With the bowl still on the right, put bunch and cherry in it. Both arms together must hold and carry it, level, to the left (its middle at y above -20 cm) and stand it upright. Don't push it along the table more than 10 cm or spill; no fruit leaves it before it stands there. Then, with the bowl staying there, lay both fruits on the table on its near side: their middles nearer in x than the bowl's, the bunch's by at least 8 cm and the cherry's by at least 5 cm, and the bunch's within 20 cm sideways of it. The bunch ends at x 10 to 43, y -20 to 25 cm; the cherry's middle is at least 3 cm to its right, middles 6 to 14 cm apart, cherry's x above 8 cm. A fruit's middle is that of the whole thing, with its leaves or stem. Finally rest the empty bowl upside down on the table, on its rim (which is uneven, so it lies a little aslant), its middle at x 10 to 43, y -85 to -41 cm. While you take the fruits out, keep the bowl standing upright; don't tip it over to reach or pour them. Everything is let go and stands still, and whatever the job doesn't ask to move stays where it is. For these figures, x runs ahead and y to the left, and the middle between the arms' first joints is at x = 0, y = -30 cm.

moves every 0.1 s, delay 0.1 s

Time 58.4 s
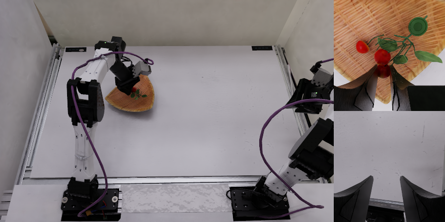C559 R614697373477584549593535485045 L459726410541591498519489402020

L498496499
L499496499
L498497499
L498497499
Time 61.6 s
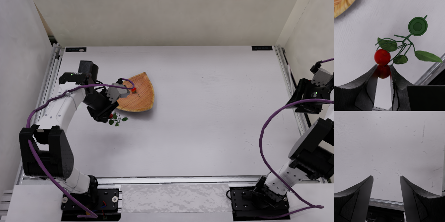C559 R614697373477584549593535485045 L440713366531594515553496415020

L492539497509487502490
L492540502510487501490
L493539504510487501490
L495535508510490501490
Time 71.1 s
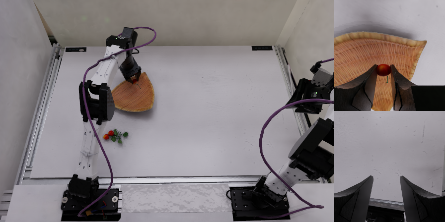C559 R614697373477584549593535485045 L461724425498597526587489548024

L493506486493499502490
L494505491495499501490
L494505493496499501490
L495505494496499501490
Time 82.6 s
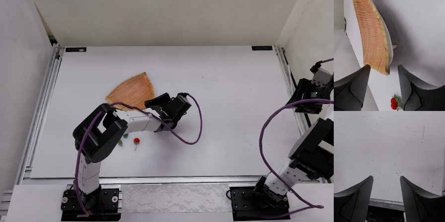C559 R614697373477584549593535485045 L480723392476554580539581457049

L494514512498501498472
L499509508498501497472
L503505504498502497460
L503504503499502497478
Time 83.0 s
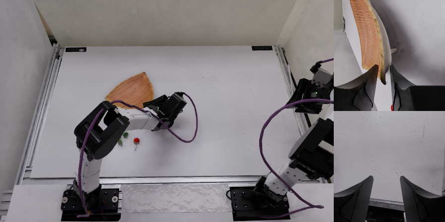C559 R614697373477584549593535485045 L478726394475555580540581457014

L502503502499501498487
L501503502499501498490
L500502502499501499490
L500502502499501499490
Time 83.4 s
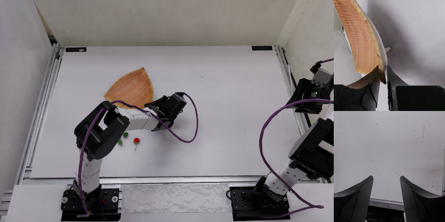C559 R614697373477584549593535485045 L478726394477555580540580456012

L500490502
L500479502
L503463503501500491490
L507445504504500482490
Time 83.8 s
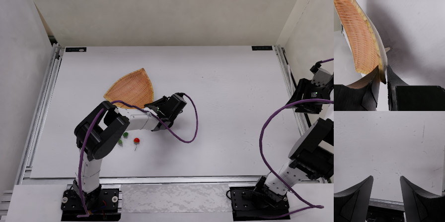C559 R614697373477584549593535485045 L477727393476557578538580453012

L513428507507500473490
L517419510510499467490
L519424510509499466490
L519436507506501466490
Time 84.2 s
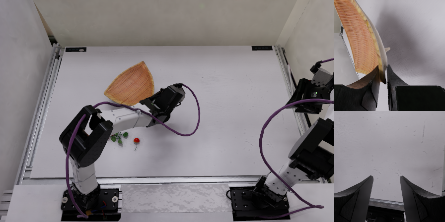C559 R614697373477584549593535485045 L481709395489556582555572459012

L519448504503502467490
L519453503502504467490
L522451504502505466490
L525447505502506465490
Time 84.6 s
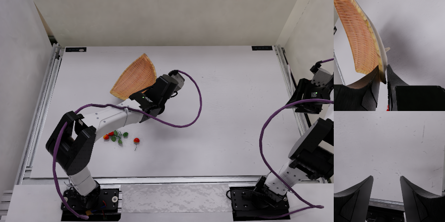C559 R614697373477584549593535485045 L484701395503557582570557457012

L527444505502507464490
L529442505502508463490
L529443504502509463490
L530442503501510463490
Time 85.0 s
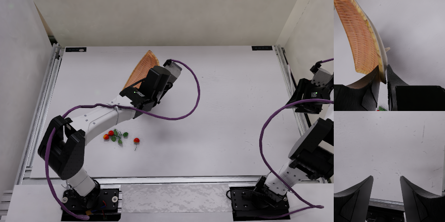C559 R614697373477584549593535485045 L489694396521556580581536453012

L532442504501511463490
L534439504501512462490
L535439504501512462490
L535438503502513462490
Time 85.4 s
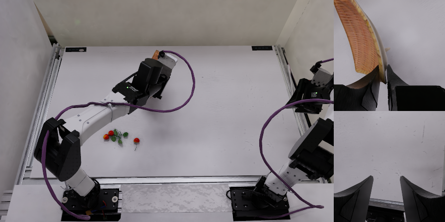C559 R614697373477584549593535485045 L495690396539555574584511447011

L536438503501514462490
L536439502501515462490
L536441502500515463490
L537445502499516463490
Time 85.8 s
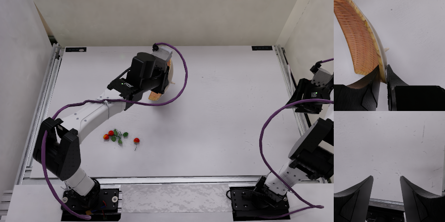C559 R614697373477584549593535485045 L501685396557547567580485442011

L537451502498516465490
L537457502496517466490
L535463502495517467490
L534464500494518467490
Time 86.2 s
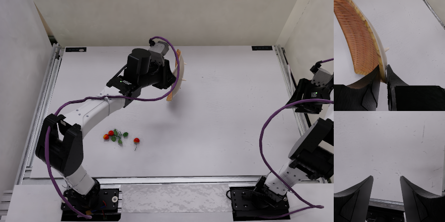C559 R614697373477584549593535485045 L509683397573536558568460439011

L532465499493518468490
L530468498493518469490
L528472496491518470490
L527474496491518471490
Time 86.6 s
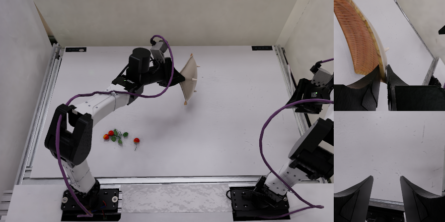C559 R614697373477584549593535485045 L517684399585525546551438440011

L524476494490518473490
L520477494491517476490
L515475494494515479490
L511473494496513482490
